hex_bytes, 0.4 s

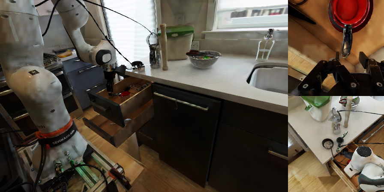R -288 448 859, -19 98 0, 3 1 -100, 45. Camera 365, -6 51 86, 99 13 0

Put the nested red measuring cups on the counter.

80D805841800800800795
